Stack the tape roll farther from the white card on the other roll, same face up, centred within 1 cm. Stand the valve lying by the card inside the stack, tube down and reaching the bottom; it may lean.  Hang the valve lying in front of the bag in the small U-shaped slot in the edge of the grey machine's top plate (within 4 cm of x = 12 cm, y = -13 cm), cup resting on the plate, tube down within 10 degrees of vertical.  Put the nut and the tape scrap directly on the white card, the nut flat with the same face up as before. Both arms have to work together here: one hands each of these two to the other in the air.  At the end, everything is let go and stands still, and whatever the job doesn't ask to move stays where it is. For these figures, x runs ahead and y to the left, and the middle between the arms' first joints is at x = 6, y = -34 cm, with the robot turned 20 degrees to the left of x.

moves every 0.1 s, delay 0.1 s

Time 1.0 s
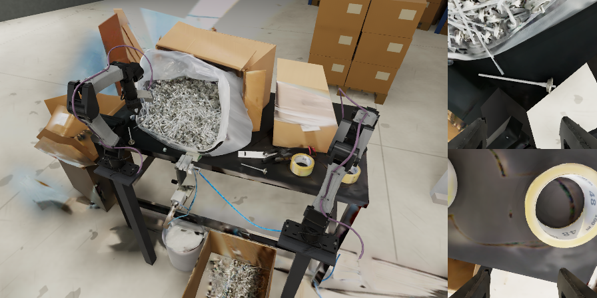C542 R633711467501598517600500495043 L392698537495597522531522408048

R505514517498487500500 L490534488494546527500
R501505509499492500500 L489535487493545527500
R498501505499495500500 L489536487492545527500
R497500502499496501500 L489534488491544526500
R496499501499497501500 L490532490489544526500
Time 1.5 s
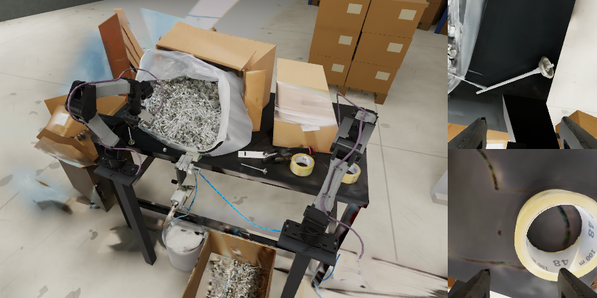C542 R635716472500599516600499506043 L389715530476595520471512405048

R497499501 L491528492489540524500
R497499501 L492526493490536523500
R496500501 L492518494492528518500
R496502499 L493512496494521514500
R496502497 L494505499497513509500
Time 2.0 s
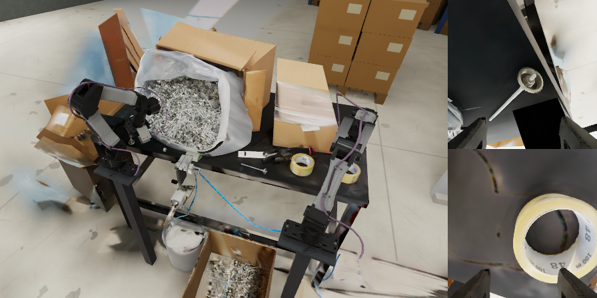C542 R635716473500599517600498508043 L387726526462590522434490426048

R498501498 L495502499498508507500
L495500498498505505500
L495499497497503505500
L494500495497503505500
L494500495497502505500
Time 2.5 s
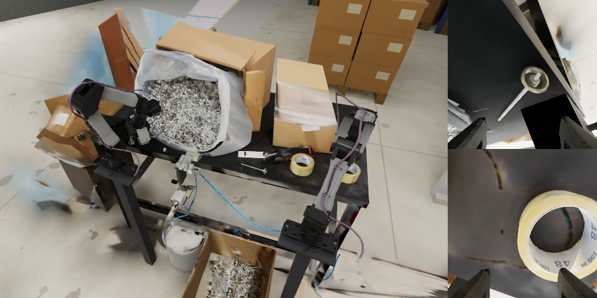C542 R635716472499599515600500508043 L387727527461588525427487433048

L495499495497502504500
L495500495497501503500
L496500495498501502500
L497500497
L498500498
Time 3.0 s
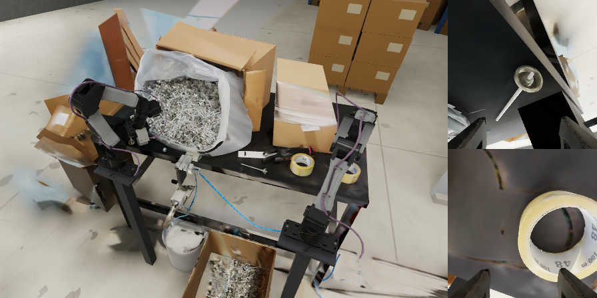C542 R634716473499599515600500508043 L386727526458587524426483434048

hold
hold
hold
R500515500 L494513502500502499500
R500530499 L488526504500504499500
R499545498 L485535508501504499500
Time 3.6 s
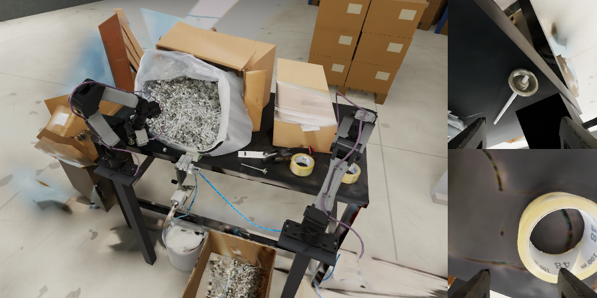C542 R635717473499599515600500508043 L384729525457587523426480436048

R499553498 L489535516503503498500
R502544501 L499527523505504497490
R504534504 L505520525506504496490
R504518505503500497500 L513510524506505496494
R503510503502500498500 L517505521505505497500
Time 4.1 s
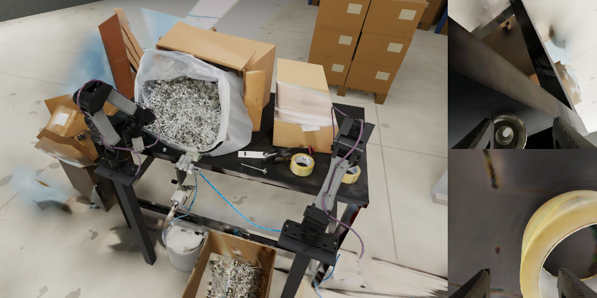C542 R634733472497599513600501508043 L379741526457587522424479438038

R501505501 L519502517504505498500
R499505498 L522499517504505497500
R499505497 L523497519505505497500
R499505497 L522497519504504497500
R498505496 L517498515503502497500
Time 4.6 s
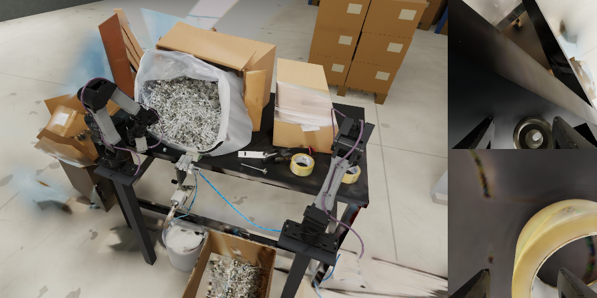C542 R635734473499599516600500508043 L384742529459587526420479444038

R498504496 L512498513503501497500
R499502498 L509498510503500497500
L508498509503500498500
L508498509503500498500
L508498509503500498500
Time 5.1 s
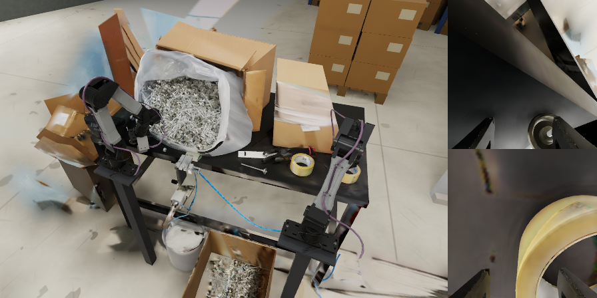C542 R634735472498599515600500508043 L385742530460587527419480445038

L506498508503499498500
L504499506
L502500503
hold
hold
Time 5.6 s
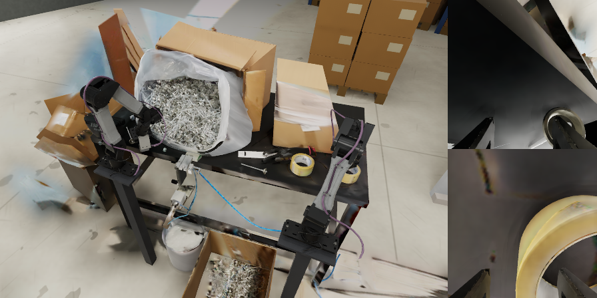C542 R634735472498599515600500508043 L387742533461587529418482445038

hold
hold
L501494496503502502500
L502488492506503504500
L495487487511505508500
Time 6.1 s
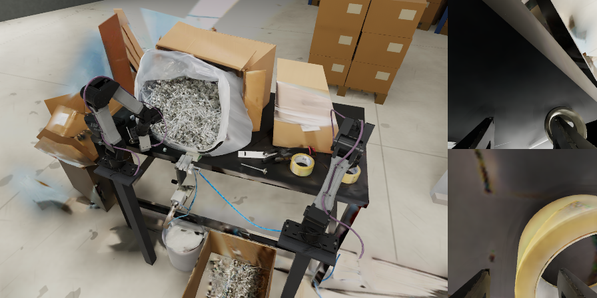C542 R634735472499599514600500508043 L388741533461587531418483445038

L483489483514505511500
L474496484512504513516
L473499490511503512516
L480502502508501508509
L485504509506500504500
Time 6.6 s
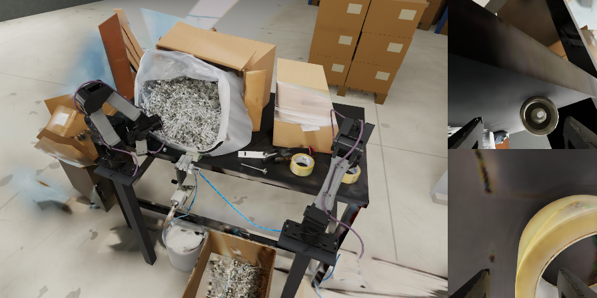C542 R634735472499599514600500508043 L385739528456578545415481450053

L489506513504500501500
L489509513
L492508507500502502500
L495505503500503503500
L496503500499503502500
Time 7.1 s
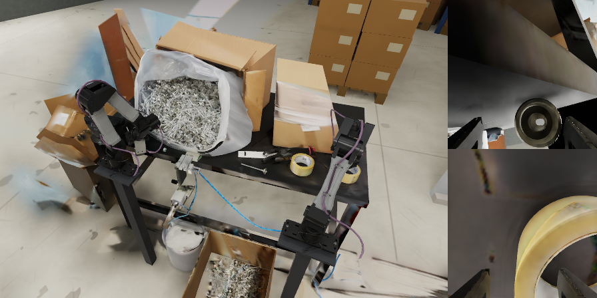C542 R634735472499599515600500508043 L382741533455574549416484448053

L495503498499502503500
L494503496498501503500
L493503495498501503500
L494502496
L495501497
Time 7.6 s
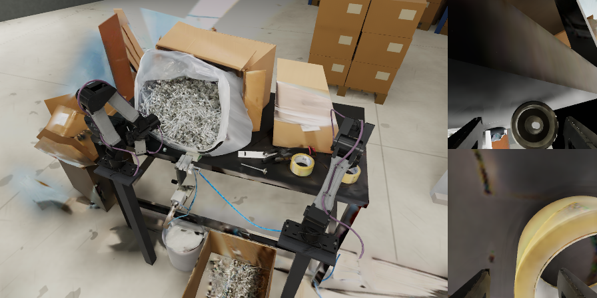C542 R634735472499599515600500508043 L382741533455574550416482449053

hold
hold
hold
hold
R500500499500500500464 L500499502501499499488
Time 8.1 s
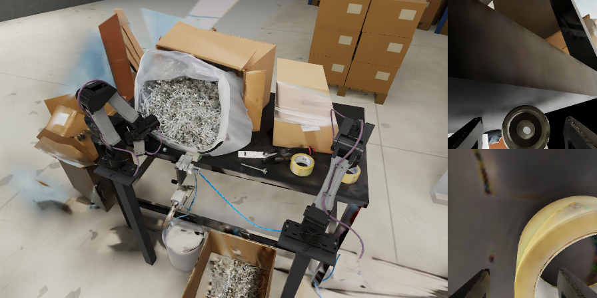C542 R634735472499599515600500508043 L381741532454574549416481450053

R500501499500500500464 L499500503501500499488
R500501499500500500483 L499500503500500499474
R500501500500500500494 L500500502500500500481
R500501500500500500494 L502500501500500500489
R500501500500500500494 L502500501500501499492
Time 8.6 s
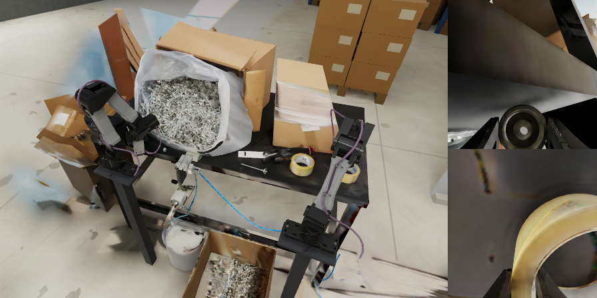C542 R634735472499599515600500508015 L380741533454574549416481449031

L502500501500500499492
L502500501500500499492
L503485499
L505469498
R500484500 L521462482500496495490
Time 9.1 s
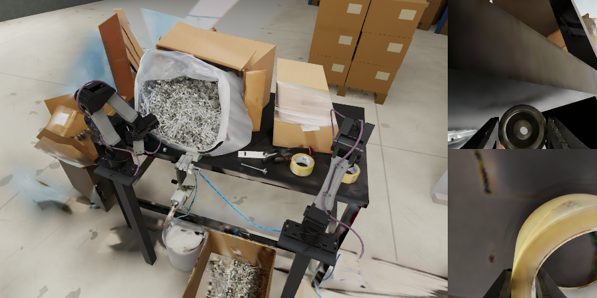C542 R634735472499599515600500508015 L380739533454574549416481449031

R499468500 L535464465499492491490
R488450502 L544475443496487489490
R478436506 L542483429494479487490
R452435508503500498490 L541486424494474486490
R433437508503501498490 L541485424495470485490
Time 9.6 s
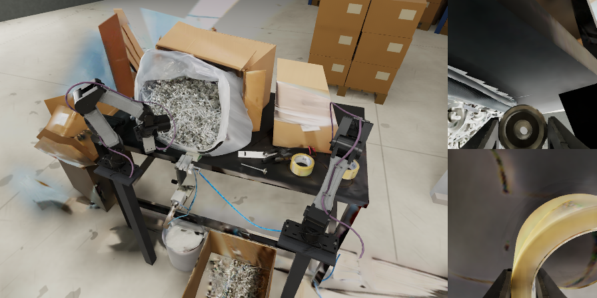C542 R630727473497599512599502510015 L402727520467579551413496450031

R427459507503503498490 L542484426495469484490
R431481505502505499490 L544484428495468484490
R452497500501507499490 L546486431495467483490
R470501500501507499490 L549489433496467482490
R489494503504507498490 L538494447496464477490
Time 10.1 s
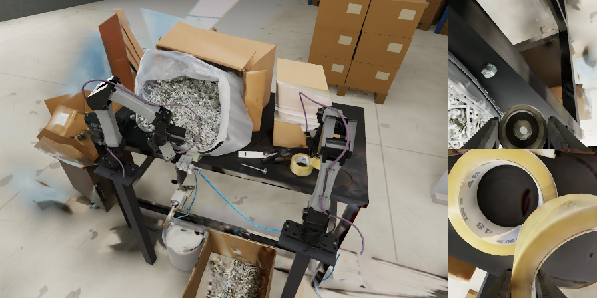C542 R601719477496599510599503514015 L427721493477588541429513431031

R501489505506506497490 L527497461496462472490
R505487504506505497490 L516500474496460468490
R505487502505503497490 L518499479496460463490
R505487502505502497490 L519500481495460460490
R505487502505502497490 L523501482495461458490
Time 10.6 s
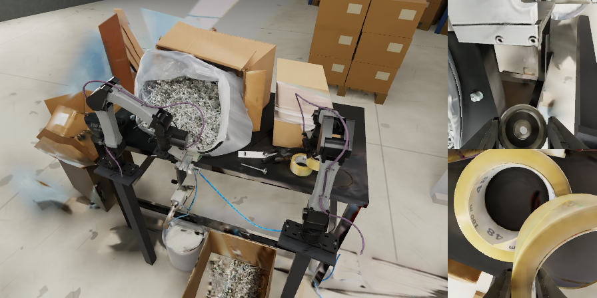C542 R599720477497599510599502510015 L437720481496594533470530410031

R504488502505501498490 L525503485496460457490
R503491502504501499490 L527502487497461457490
R501496501 L528501490497460456490
L529499493497460454490
R500502499 L527498495497460454490
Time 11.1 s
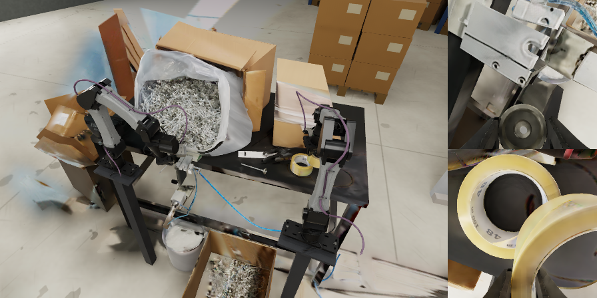C542 R600716478499599515600500509015 L441723476523591535519531407031

L526496497497461454490
L524495499497466459490
L520496501498470464490
L514498503499478474490
L510497502499484480490
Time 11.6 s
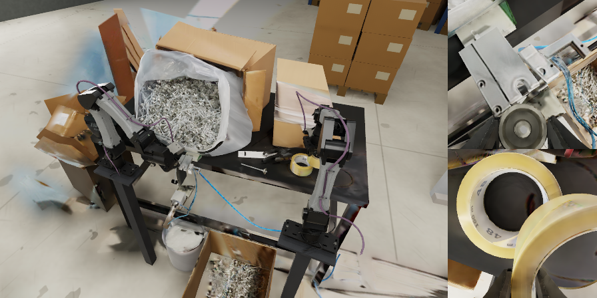C542 R599716478499599515600500509015 L448725473546574549565509425031

L507497503500489487490
L504498502501493492490
L502499502501496495490
L502499501501498497490
L502499501501499497490
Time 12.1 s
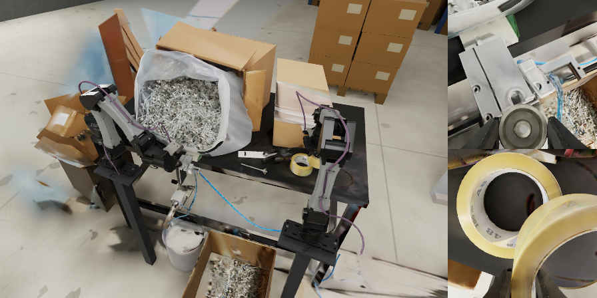C542 R599716478499599515600500509015 L450724474549569553574499432031

hold
hold
hold
hold
hold
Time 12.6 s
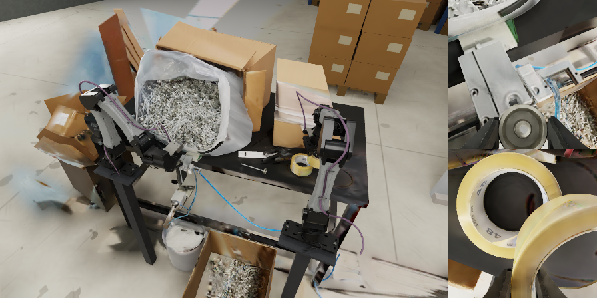C542 R600716478499599515600500509015 L450724474551567554574498433031

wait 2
R488501505 L504508505501500501490
R477503510 L509516510
R465504516499500499490 L511517515
R455506521 L511512517
R464510520 L511505512
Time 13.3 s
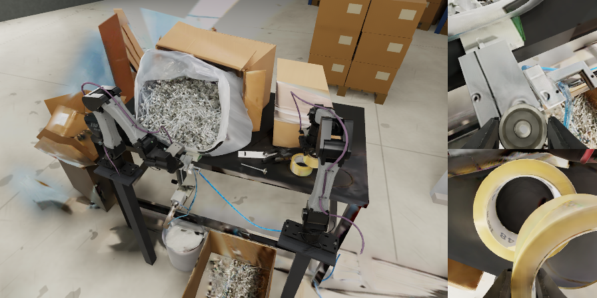C542 R593717479499599514600500510015 L451729477549567556575500434031

R477513517 L510502511
R492513512501503499490 L507504509
R499513509501503498490 L505507505
R500511506 L503510502
R500510503 L503512502
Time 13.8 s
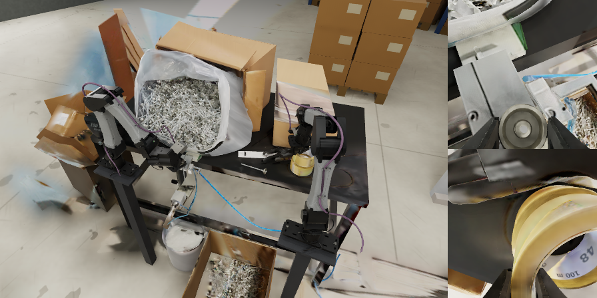C542 R585720483499599515600500510015 L453731481550567555575499434031

R500509501 L503513501
R499508501 L503514502
R499508501 L503510501
R499508500 L503505501
R499507500 L503502500
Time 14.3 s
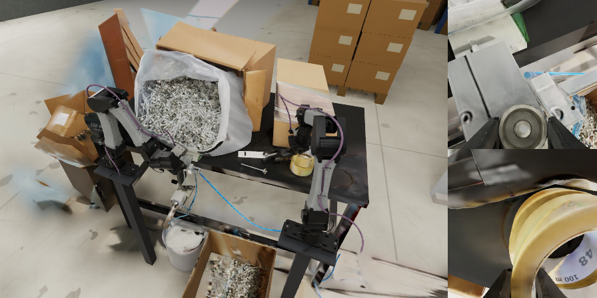C542 R586721484500599515600499508015 L453736482550566556574500433031

R498504500 L502501500
R498501501 L502501500
R498501500 L502501501
L502501500
hold
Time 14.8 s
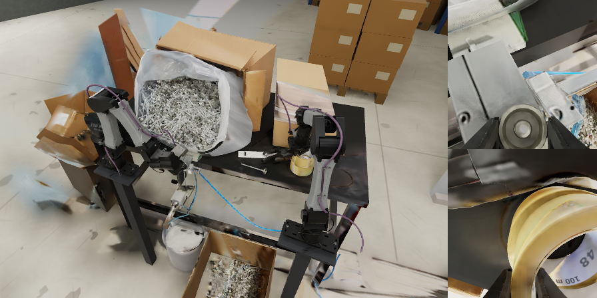C542 R586722484501599514600498508015 L453736482550567555574500433031

hold
hold
hold
R499501500499500501521 L501499501500500500514
R499501500499500501521 L501499501500500500510
